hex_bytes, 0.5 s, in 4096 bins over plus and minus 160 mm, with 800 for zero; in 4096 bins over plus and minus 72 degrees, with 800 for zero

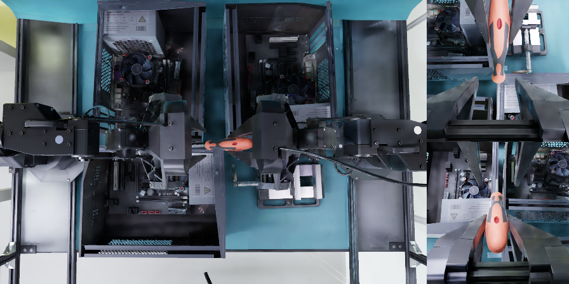R 48 484 18, -71 70 -2, -1 1 100, 21. L -16 491 20, 71 70 0, 1 -1 -100, 41. Camera 830, 2 100 5, 100 -2 0

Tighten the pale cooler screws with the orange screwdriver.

7FE7F9800800800800FFF80B8158AA8017EB8027BC
